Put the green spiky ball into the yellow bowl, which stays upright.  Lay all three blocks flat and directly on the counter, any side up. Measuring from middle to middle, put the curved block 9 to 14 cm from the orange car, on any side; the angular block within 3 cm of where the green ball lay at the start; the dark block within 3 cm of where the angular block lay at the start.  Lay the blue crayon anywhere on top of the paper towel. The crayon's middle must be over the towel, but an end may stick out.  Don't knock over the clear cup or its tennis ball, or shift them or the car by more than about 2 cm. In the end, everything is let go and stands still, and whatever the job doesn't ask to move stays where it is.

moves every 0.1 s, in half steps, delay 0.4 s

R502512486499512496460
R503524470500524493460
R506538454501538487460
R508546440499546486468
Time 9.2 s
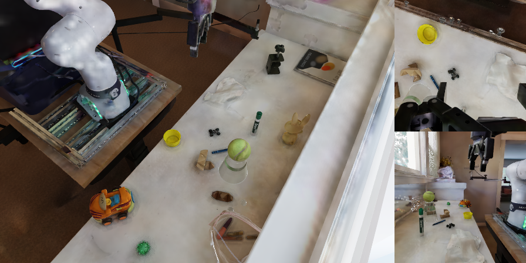C555 R499622407494598483529518594088e386537437

R508550437500552483477
R508550437500554483487
R509550438497554482500
R511550440497554482500
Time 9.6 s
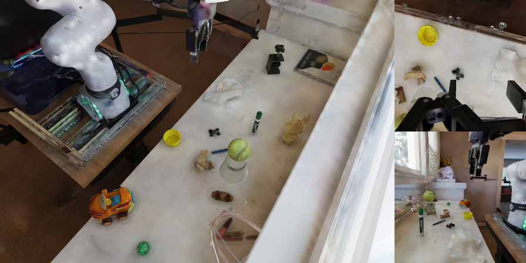C555 R499626402496599483542517589057e387536438

R511550440495554484500
R509550441494554485500
R509550438492554486500
R508550437491552484500
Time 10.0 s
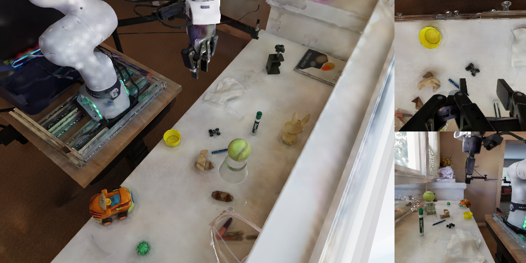C555 R501634391500598483568513572044e391535439

R509550434488552487500
R507550432486552488500
R507550432487552489500
R510552433487552489500
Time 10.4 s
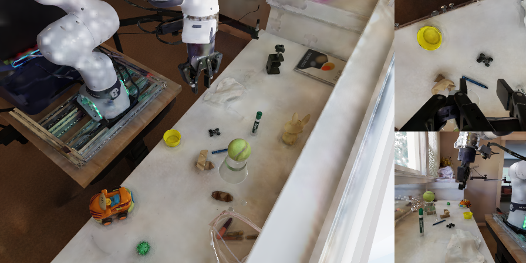C555 R502641384502598480584509554044e397534440

R510552433486552491500
R512554432486552491500
R513554433486552491500
R515552432487552492500
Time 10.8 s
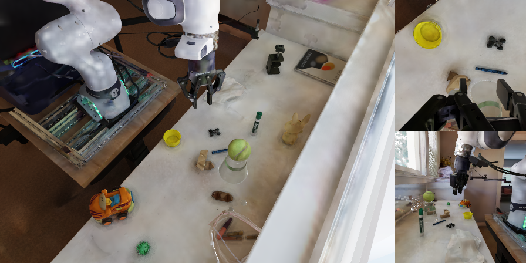C555 R502648374502596473595506529044e405533439

R516536451491538494500
R521532457494532495500
R520528460494528495500
R520528460492526496500
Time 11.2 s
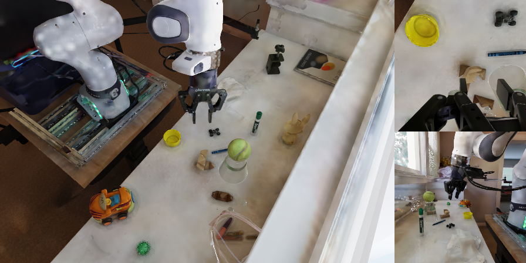C555 R502656364497594465600504503044e415532436

R519526466495522496500
R519524471498516497500
R518520477499512496500
R515518479498510497500
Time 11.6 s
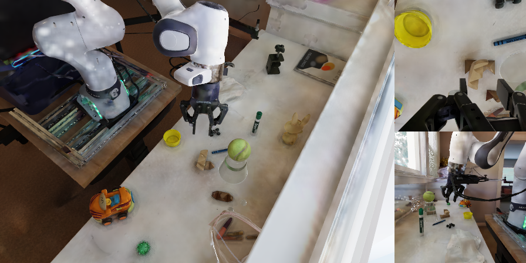C555 R502661358493592462599502488044e423531430

R514516482498508497500
R513514483499506498500
R513514483
R513512483500504497500
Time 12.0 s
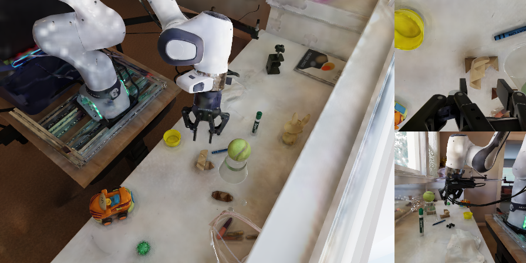C555 R503665355491592461598501481044e427531424

R512508486
R512502489
R511498492
R511496492
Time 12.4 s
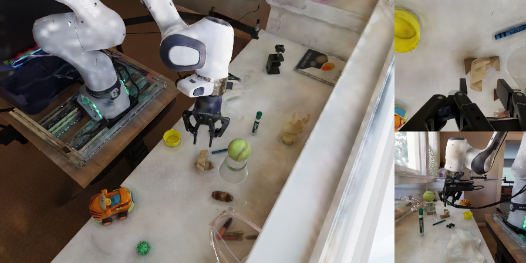C555 R503667354490591460598501478044e428531420

R511496492
R510496493
R508498494
R506498495
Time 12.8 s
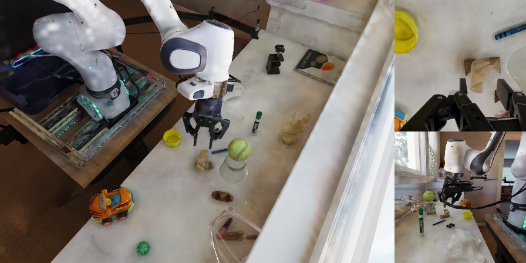C555 R503668353490592461597501478044e429532418

R503500498
hold
hold
hold
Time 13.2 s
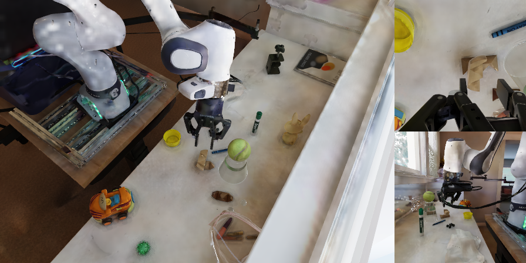C555 R504667353491591461597500477044e429532417

hold
hold
R496512495
R493524490
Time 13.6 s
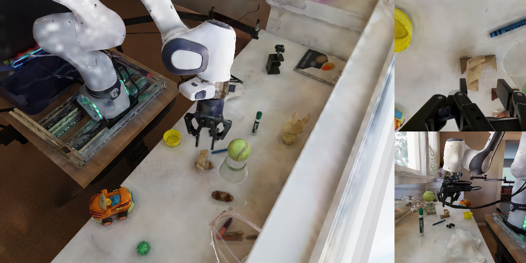C555 R504667352491591461597500477044e429532416

R493536488
R493544488
R498548487
R501548487
R503544488
R502540489
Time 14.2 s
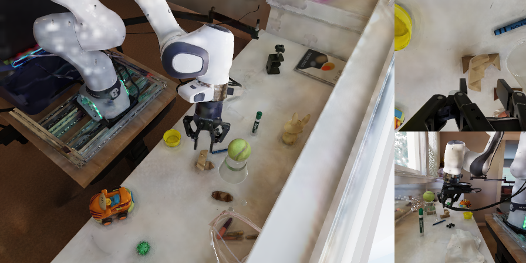C555 R503671350490590459597500478044e430532411

R500532490
R498526491
R497518492
R495510494
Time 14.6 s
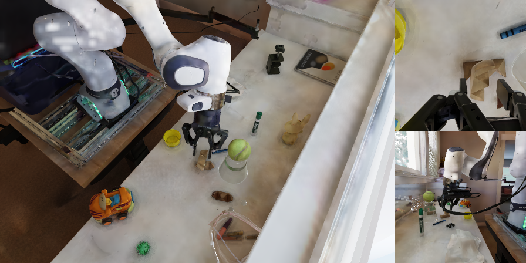C555 R503676349492591459598499478044e430534402

R495506496498502504460
R495504496498502504460
R493502498498500504460
R493502498498500504468
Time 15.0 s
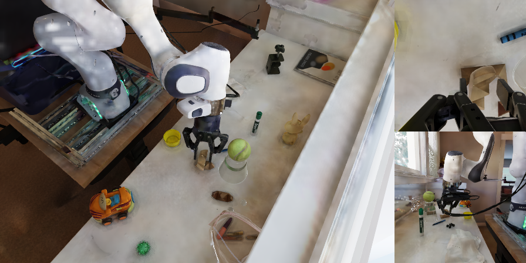C555 R503680348492592461597499478044e431535396

R496502498500500503477
R497502500500500503477
R499490506500500503477
R500480510
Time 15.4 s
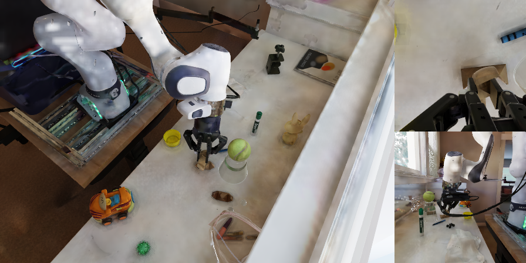C555 R503680347492592461597499477022e431535396

R503454520
R503430528
R503418528
R498416524493496500490
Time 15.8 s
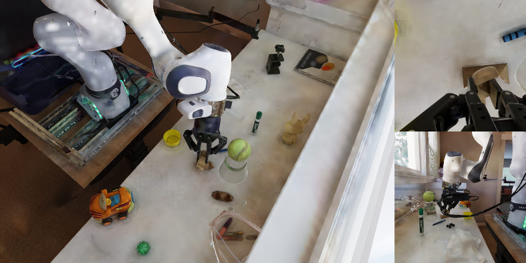C555 R503679348491592461597500477022e431535398

R487438517490496500490
R480462507491496502490
R477480502494498502490
R478492501
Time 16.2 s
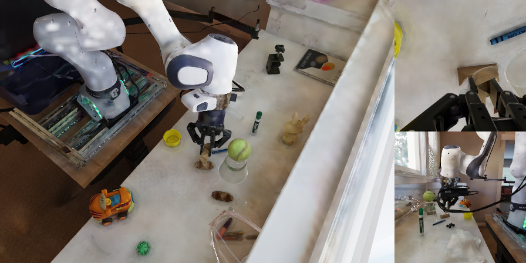C555 R506672352490593464597501476022e430533405

R484496502
R486496501
R490496500
R493496498
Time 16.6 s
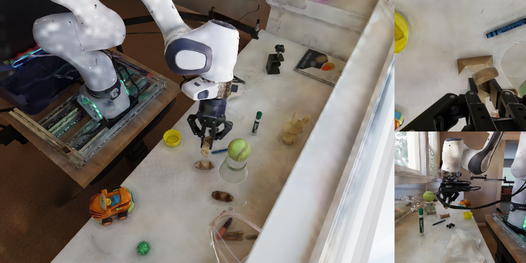C555 R506667353490591461597500476022e429532415

R497496500
R499498498
hold
hold
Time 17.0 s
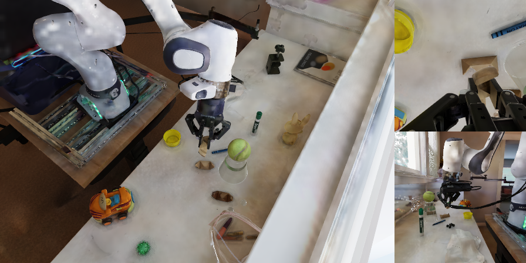C555 R504667353489591461597501477022e429532417

R503502500
R503504500
R504504502
R504504502
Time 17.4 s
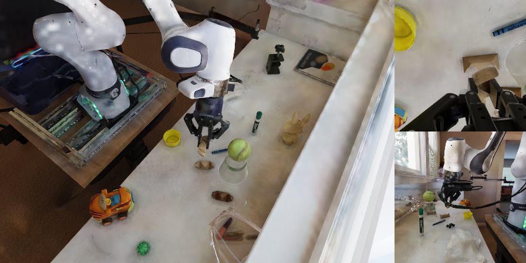C555 R503667353490591460597501477022e429532418

R504502502
R503502500
R503502500
R487504485502502499490
R472506469502506499490
R453508450502510499490
R439508438500512500490
R433508433500512500490
R433508433498510501490
R433508433498510501490
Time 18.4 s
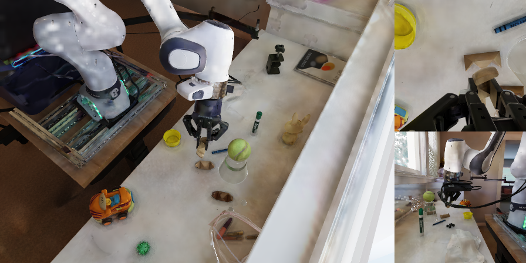C555 R501667350489591461597500474022e428531418

R434508434498510501490
R435508436500510500490
R435510436500510500490
R435510436500510500490
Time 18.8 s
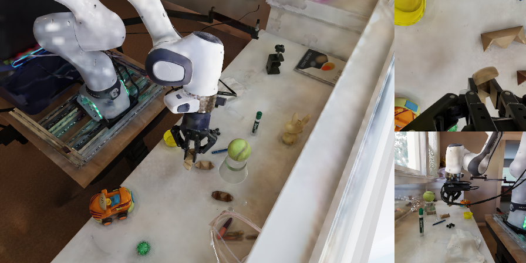C555 R491668339486591462594500467022e428531415

R435510436500512500490
R437516435500510500490
R440520432500510500490
R449532434499510498490
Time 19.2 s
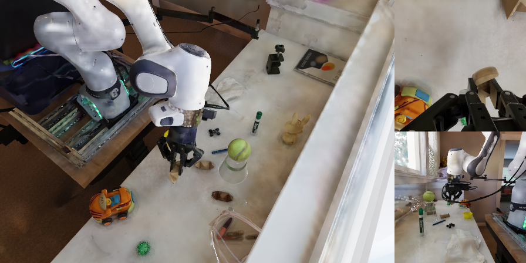C555 R481669330484591463592500461022e426531412

R459542438500510497490
R476538453500508497490
R487542462502506496490
R496540468
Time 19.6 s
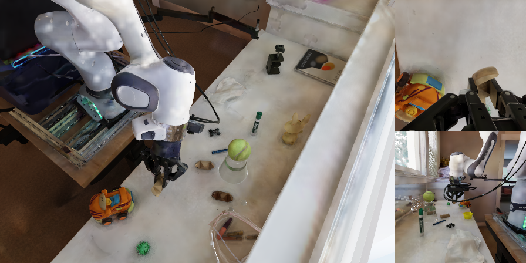C555 R470671321481591463590501456022e425532406

R497538470
R498532474
R499528476
R499524478
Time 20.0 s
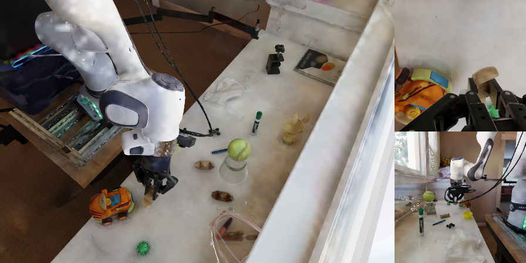C555 R465677315480591465589501454022e423534396

R500522480
R500520483
R500520483
R499520481
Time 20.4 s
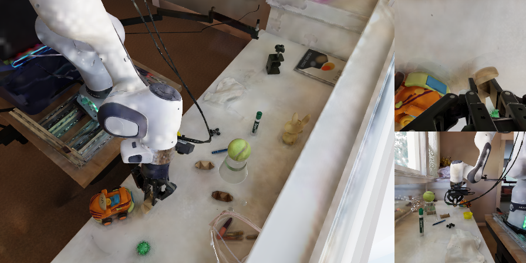C555 R465681314481592465589501454022e421535391

R500514483
R501510484
R502504486
R501502487
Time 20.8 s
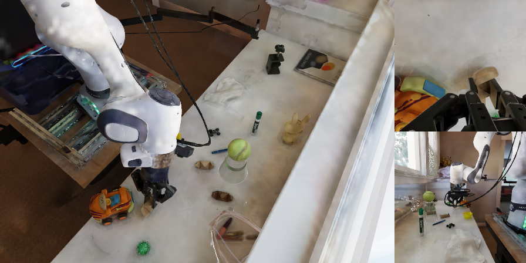C555 R465683313481592465589500454022e421537387

R499502488
R499502488
R500502490
R501502494497502502522
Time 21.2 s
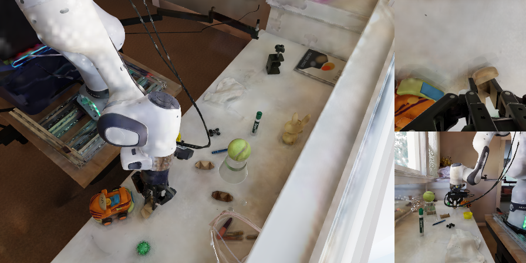C555 R465684312482592466589500453022e420537385

R502502499498500501522
R500500500500500503522
R498498501500500503515
R497498500500500503506
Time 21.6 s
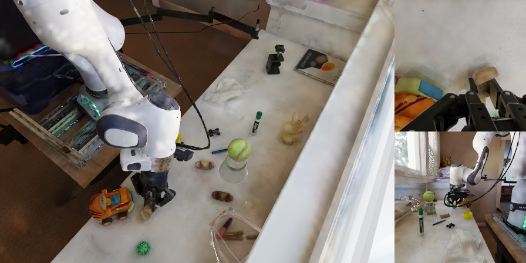C555 R465685311482592464588499453025e421538385

hold
hold
hold
R502484506
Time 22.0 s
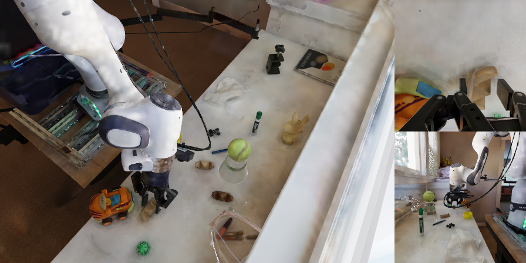C555 R465685311481591464588500453044e421538384

R507470512
R511432514505502496500
R515396514508500497500
R505394486512502493500
R490406460516502491500
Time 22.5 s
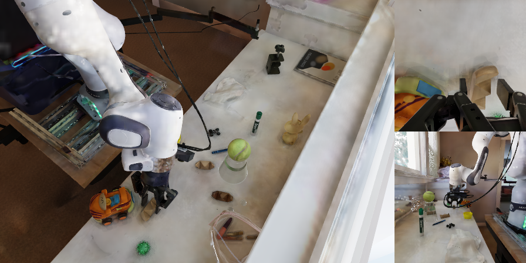C555 R465684311481592465588500452044e421537386

R475438439520502490514
R473464423525504487514
R475482412528504484512
R482494411529504481500
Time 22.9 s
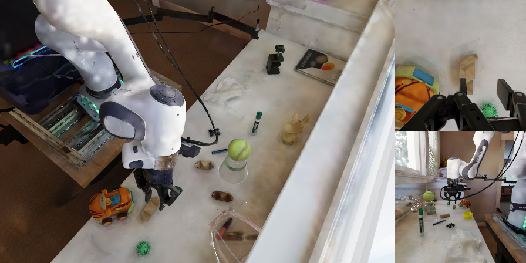C555 R469672309484595472586500449044e422535393

R492502432524502485500
R498508440521502485500
R501508447518502487500
R500504450518502487500
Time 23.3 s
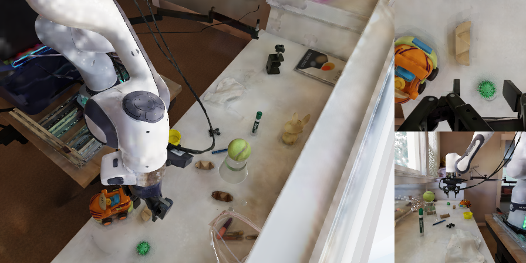C555 R464666297490598485584500446058e420535391

R500502453514502489500
R498500464511500492500
R500506473510500493500
R500510480508500494500
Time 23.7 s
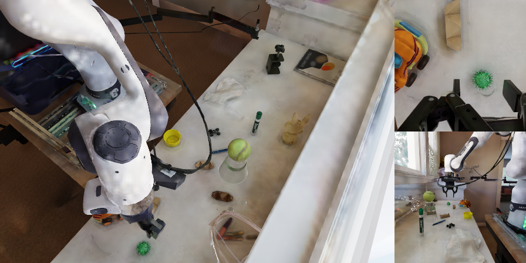C555 R464667291494600492583500444058e418538384

R499512481508500494500
R497512482507500492500
R496512481505498494500
R496512481505498494500
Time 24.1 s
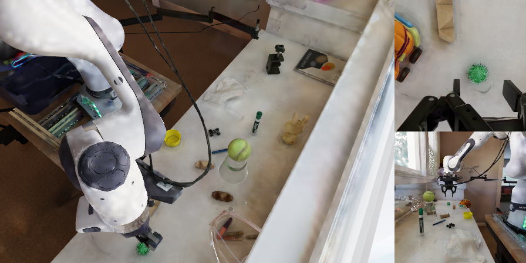C555 R464668287496600496582501443058e417540379

R497506485504498495500
R496502488504500495500
R497498492
R495496494
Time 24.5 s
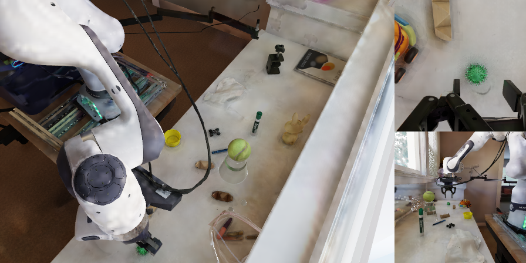C555 R464670285498600499582501443058e416542375

R496494495
R496494495
R496494495
R498496497
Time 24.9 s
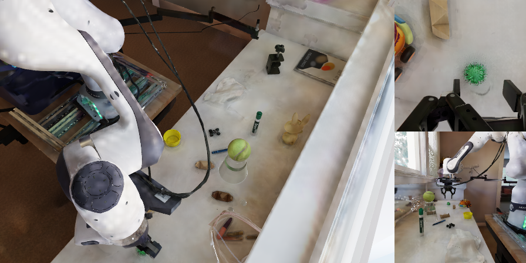C555 R464671284499600499582501443058e416543374

hold
hold
R504500502
hold
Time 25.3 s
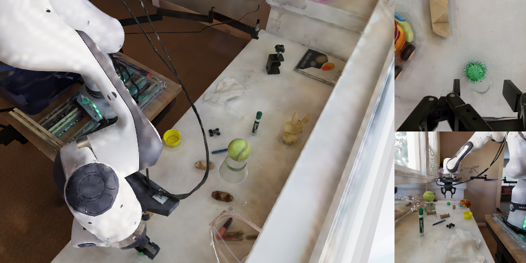C555 R463670283500600500582500443058e415543374

hold
hold
hold
hold
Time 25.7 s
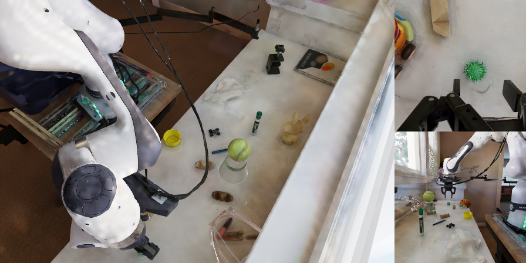C555 R463670283500600500582500443058e415543374

R500522500
R499544498
R499562498
R498572494
R498566491
R500556490494500502500
R501540492492500503500
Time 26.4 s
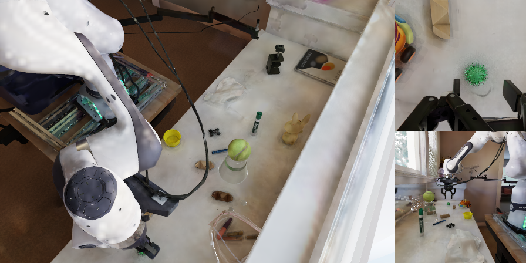C555 R463675284501600502582501443058e415545371

R502528489492500503500
R502516489494502505500
R502510489494502505500
R502506489492502503460
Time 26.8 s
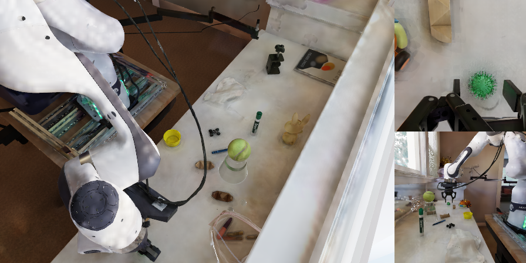C555 R463683285502600503583501444058e414548367

R500504490492502503460
R497504490492502503460
R498504491492502503460
R500504493495502504463
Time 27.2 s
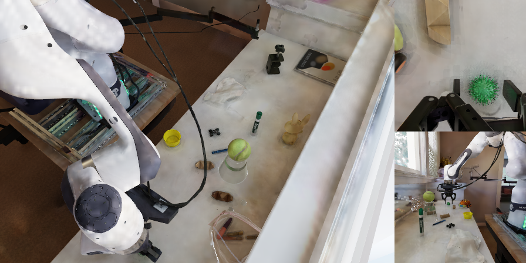C555 R463684285501600503583501444056e414549366

R500502497497500502469
R500488500498500501469
R500476500500500500469
R498448501
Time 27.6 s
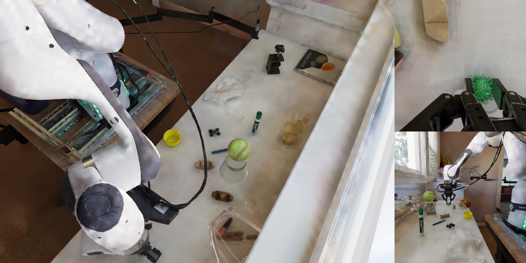C555 R463685283500600501582500443031e415549366

R497422502
R498412507
R496410515
R496434518
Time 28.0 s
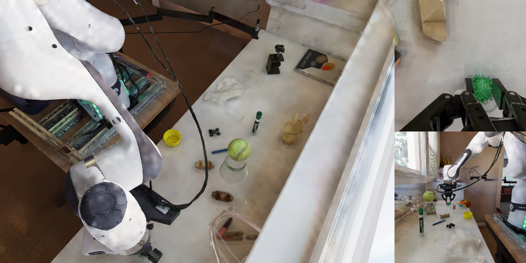C555 R463684282500600500582500443031e416548367

R494458519504496499490
R493478520506496498490
R493490520507496500490
R492492523507496500490
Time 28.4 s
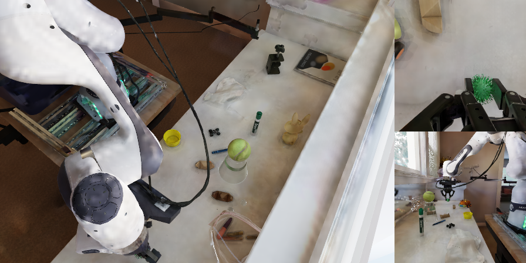C555 R464673281499600498582499442031e416545371

R494492522507496500490
R493492518
R495492514
R496492508
